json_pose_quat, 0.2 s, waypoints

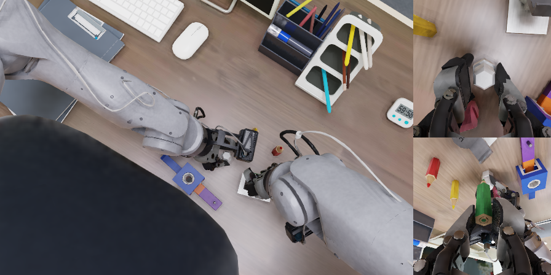R 299 -105 173, 2 22 -98, -87 48 9, 19. L 320 -21 33, 18 -50 -85, -94 -34 1, 23. Camera 194 -44 967, 15 9 -98, 54 -84 0
{"right": {"position": [0.299, -0.105, 0.173], "rotation": [0.065, -0.502, 0.858, 0.088], "gripper": 0.019}, "left": {"position": [0.320, -0.021, 0.033], "rotation": [0.161, 0.787, -0.551, 0.225], "gripper": 0.023}}

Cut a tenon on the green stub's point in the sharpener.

{"right": {"gripper": 0.000}, "left": {"position": [0.319, -0.021, 0.031], "rotation": [0.159, 0.786, -0.552, 0.228], "gripper": 0.042}}
